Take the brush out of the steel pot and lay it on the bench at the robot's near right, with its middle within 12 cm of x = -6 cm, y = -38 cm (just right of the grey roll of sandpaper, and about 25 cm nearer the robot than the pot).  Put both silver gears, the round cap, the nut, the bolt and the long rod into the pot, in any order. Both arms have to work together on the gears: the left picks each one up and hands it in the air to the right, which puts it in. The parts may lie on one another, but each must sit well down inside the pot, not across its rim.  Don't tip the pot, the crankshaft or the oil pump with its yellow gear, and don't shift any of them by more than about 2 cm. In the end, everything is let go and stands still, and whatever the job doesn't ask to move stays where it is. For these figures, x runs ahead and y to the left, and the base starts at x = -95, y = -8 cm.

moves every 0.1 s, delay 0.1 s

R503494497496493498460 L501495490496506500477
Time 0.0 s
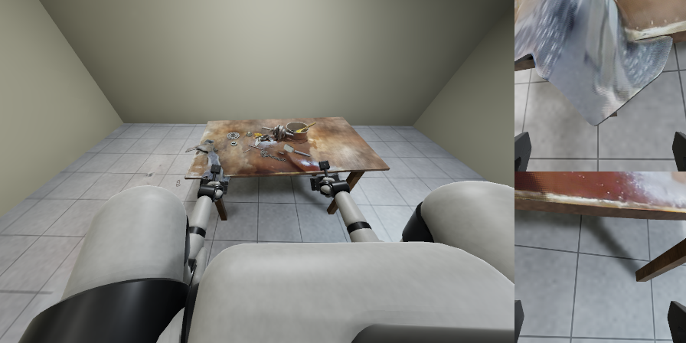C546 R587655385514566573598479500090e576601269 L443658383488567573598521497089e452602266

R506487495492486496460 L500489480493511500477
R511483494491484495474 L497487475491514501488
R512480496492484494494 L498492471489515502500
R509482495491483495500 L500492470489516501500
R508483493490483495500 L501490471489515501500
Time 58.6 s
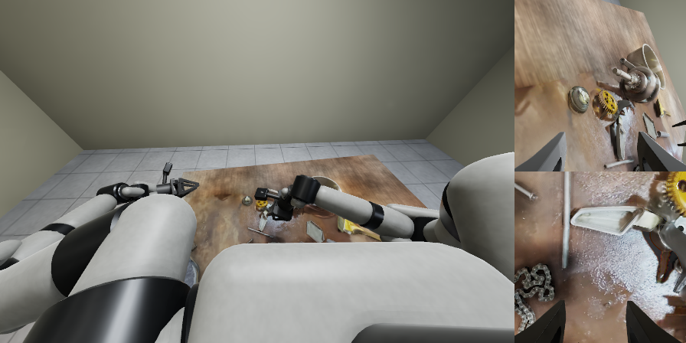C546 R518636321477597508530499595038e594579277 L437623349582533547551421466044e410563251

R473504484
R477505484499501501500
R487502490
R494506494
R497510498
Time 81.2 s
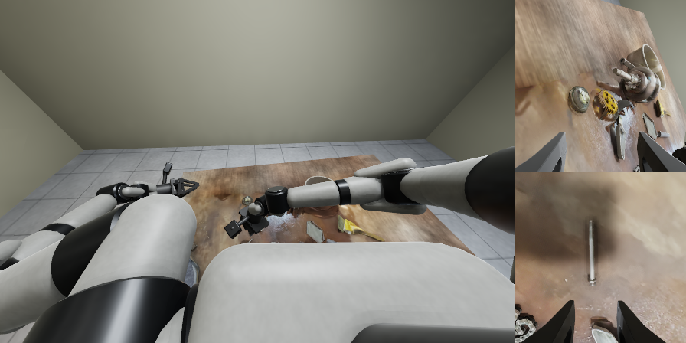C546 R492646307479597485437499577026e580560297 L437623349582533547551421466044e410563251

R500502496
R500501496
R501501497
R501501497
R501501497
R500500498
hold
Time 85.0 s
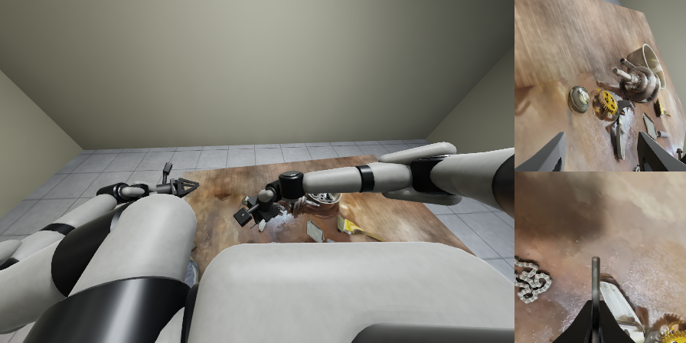C546 R501634312480597485436499577004e588549296 L437623349582533547551421466044e410563251

R502499498
R501499498
R501499498
R501499498
hold
hold
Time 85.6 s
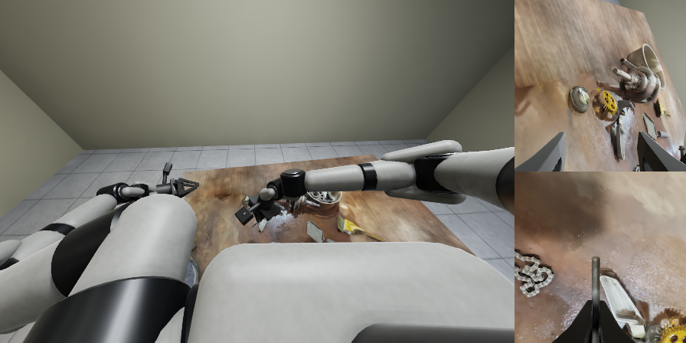C546 R501633312480597484436499577004e589548295 L437623349582533547551421466044e410563251

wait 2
R512500509500505500497
R524500518500510500497
R525501519501510500497
R524502519501510500497
R524501520500511501497
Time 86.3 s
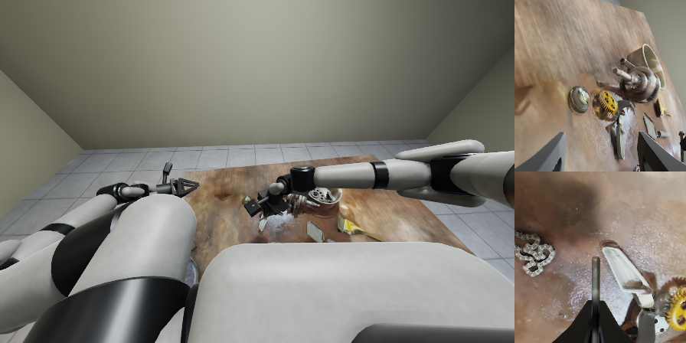C546 R510632318479597486445500583004e594546293 L437623349582533547551421466044e410563251

R529500525501512500497
R521502516501508500497
R520503515501508500497
R524503519501511500497
R532502526501513500497
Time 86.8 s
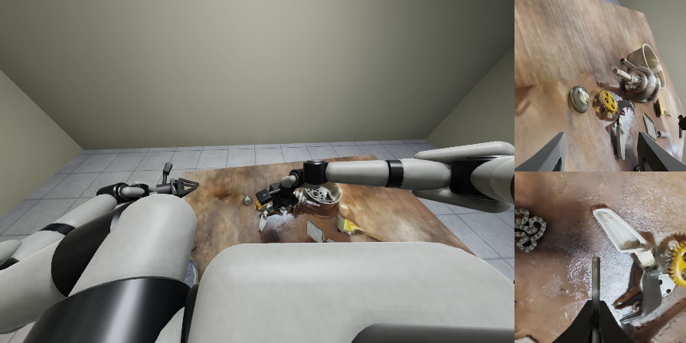C546 R519632326476596489458500591004e599545289 L437623349582533547551421466044e410563251

R523503518501509499497
R521503516501508499497
R524502519500510500497
R530501525501513500497
R525502518501509499497
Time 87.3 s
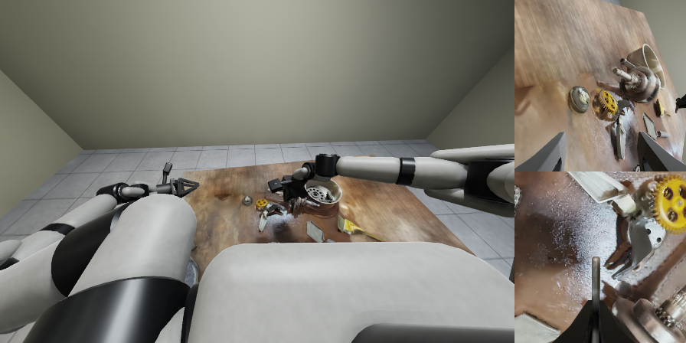C546 R531632336474596493475500597004e603544286 L437623349582533547551421466044e410563251

R521503514501508500497
R525503519500511500497
R532502526501513500497
R523502517501509499497
R521503514501508499497
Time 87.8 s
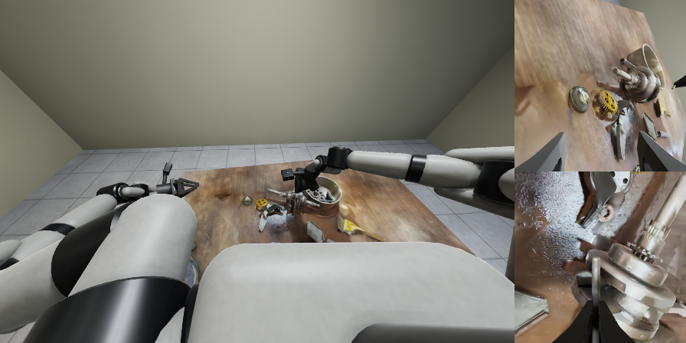C546 R544632346474596498492500600004e605543284 L437623349582533547551421466044e410563251

R525503518500510500497
R531502525501513500497
R521501516501509499497
R520503514501508499497
R525503519500510500497
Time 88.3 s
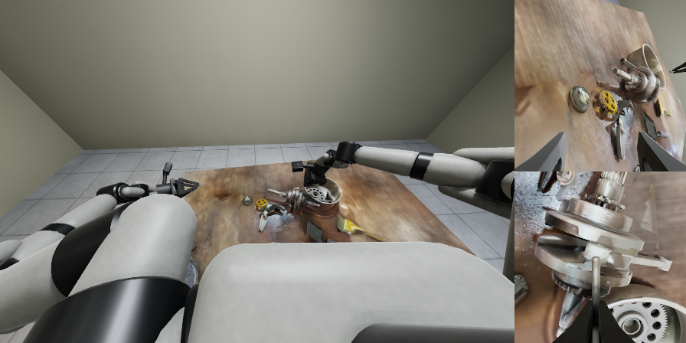C546 R554632354473596502507500600004e606543284 L437623349582533547551421466044e410563251

R533502525501513500497
R519501515500508500497
R517503513500507500497
R522504517499510500497
R529503522500512500497
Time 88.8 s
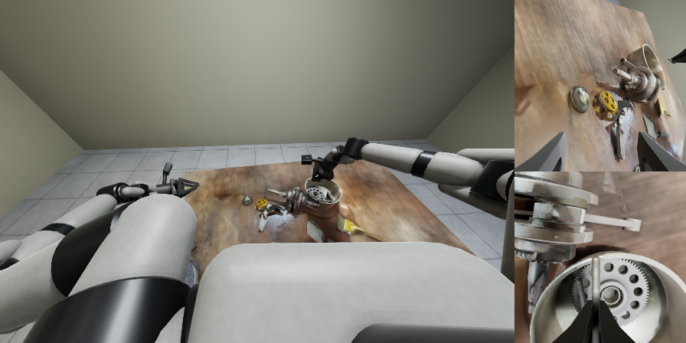C546 R567632364474596508524499597004e606545284 L437623349582533547551421466044e410563251

R517502513500508500497
R514507512499509500497
R519512516499513500497
R520511516499512500497
R511522508499510500497
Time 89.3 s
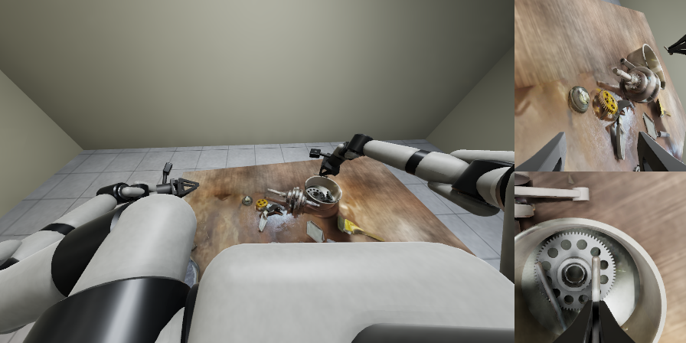C546 R579634373476596512542499591004e603549287 L437623349582533547551421466044e410563251

R504533505500510500497e489526505
R500540502500510500497e487530504
R500541497499506500497
R500534499
R498526501
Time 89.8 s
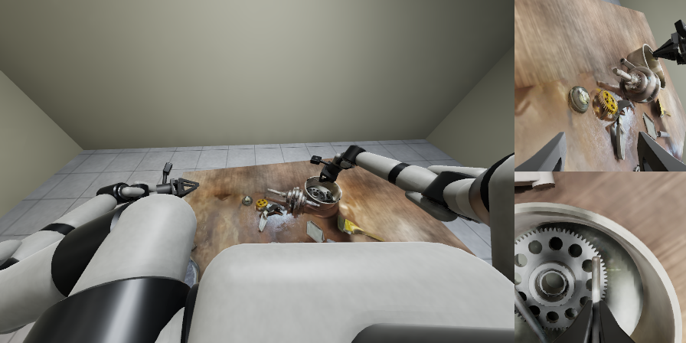C546 R582649374477596514555501584004e598559289 L437623349582533547551421466044e410563251

R497515502
R497512502
R500512503
R500513502
R498513500
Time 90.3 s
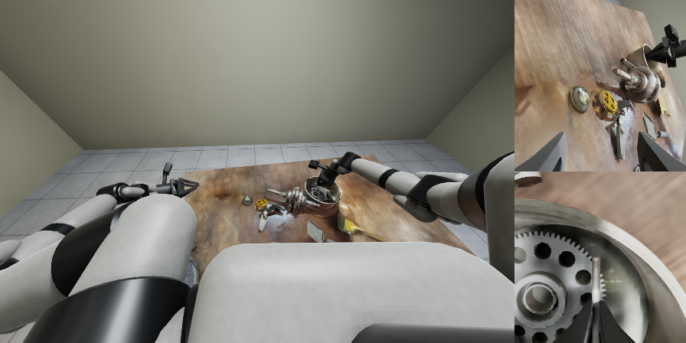C546 R582656375477596515555500584004e594563291 L437623349582533547551421466044e410563251

R498511500
R499509501
R500508501
R500508501
R499508501
